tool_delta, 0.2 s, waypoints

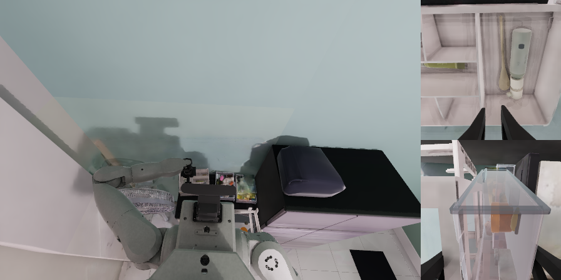R 237 1244 126, 26 -2 97, 5 100 1, 71. L -128 1135 558, -1 99 12, -100 0 -6, 15. Camera 1315, 2 78 62, 100 -2 0

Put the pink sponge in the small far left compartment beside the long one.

R500501500501499500459 L505462507498504511500
